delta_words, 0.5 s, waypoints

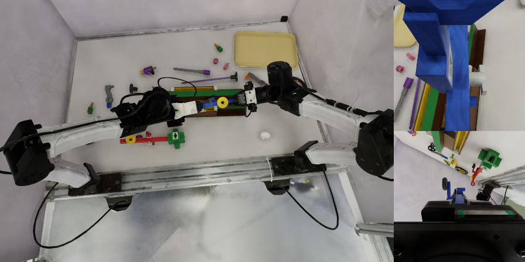R 101 685 372, -95 31 -4, 18 43 -88, 14. L -37 705 355, 69 59 43, 18 44 -88, 14. Camera 885, -1 93 36, 100 2 0

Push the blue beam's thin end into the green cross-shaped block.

R down 1 cw 1 close 14 L left 2 up 15 near 2 tipright 1 open 22
